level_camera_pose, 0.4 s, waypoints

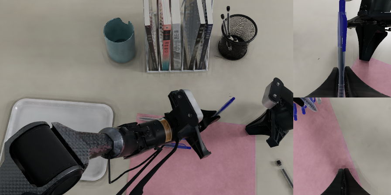R 239 839 283, -69 72 -4, 41 44 80, 0. L 135 785 294, 84 40 37, 40 1 -91, 7. Camera 853, -2 92 40, 100 2 0
R560710321431572496541544580000 L534696324584540537540501409007

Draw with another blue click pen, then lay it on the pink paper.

R560711321432573496542543580000 L533693324584539538541501409000
